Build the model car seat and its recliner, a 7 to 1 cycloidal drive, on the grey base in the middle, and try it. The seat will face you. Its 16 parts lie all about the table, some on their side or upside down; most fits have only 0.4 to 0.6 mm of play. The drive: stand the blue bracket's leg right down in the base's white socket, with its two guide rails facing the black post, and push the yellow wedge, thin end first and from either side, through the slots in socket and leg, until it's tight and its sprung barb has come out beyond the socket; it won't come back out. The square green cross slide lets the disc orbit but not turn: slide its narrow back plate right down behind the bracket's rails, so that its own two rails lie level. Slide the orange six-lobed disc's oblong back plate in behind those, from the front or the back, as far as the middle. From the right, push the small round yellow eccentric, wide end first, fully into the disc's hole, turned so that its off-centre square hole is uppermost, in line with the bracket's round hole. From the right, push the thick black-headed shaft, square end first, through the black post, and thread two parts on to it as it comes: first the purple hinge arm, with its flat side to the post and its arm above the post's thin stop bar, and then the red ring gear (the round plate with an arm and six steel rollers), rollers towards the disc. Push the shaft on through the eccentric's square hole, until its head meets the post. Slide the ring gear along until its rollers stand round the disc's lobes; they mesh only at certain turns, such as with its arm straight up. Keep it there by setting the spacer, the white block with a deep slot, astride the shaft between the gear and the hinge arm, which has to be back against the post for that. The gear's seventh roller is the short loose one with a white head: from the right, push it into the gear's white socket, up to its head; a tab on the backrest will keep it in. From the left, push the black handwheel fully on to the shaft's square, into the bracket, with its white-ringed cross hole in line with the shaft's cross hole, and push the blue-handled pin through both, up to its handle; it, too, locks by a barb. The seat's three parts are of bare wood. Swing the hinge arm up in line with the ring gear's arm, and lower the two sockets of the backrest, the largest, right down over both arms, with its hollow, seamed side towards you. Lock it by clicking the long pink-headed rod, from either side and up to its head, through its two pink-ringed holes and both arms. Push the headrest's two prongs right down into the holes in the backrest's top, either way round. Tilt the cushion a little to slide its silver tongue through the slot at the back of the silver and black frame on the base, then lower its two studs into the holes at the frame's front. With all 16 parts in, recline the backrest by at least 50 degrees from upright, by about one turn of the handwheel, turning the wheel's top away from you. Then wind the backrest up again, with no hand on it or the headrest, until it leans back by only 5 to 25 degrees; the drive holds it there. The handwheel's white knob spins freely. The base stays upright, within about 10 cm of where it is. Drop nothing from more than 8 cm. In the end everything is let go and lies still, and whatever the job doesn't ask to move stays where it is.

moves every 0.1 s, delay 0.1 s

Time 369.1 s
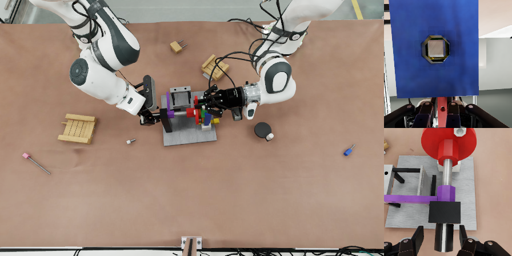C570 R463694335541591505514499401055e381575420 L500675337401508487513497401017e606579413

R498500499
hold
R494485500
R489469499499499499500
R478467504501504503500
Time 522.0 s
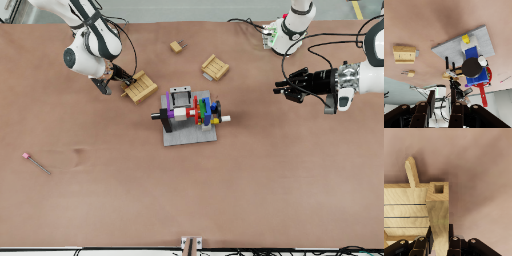C570 R421729403535588532434499575024e377568434 L572662345427563526461493408027e626566437

hold
hold
hold
hold
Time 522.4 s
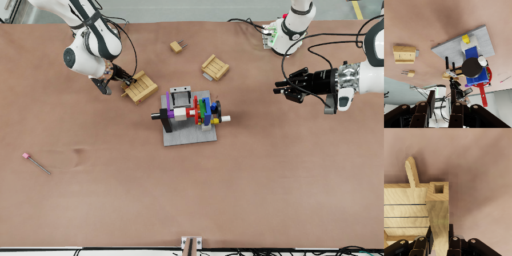C570 R421729403535588531434500575024e377568434 L572662345427563526461493408027e626566437

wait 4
R499500500
R500500500
R500500500500500500529
R500500500500500500529
R500500500500500500529
R500500501501500500520
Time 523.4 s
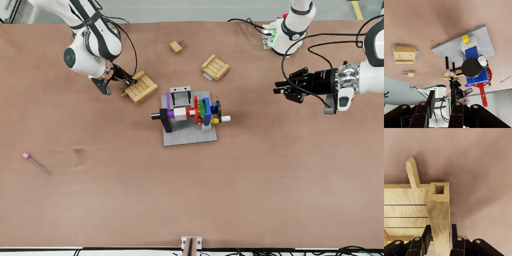C570 R421730402535589531434500575040e377568434 L572662345427563526461493408027e626566437

R500499501501500500506
R499498501
R499498501
R499498501
R499498501
R499498501
R499498501
R499498501
R494485497 L486503504495504499518
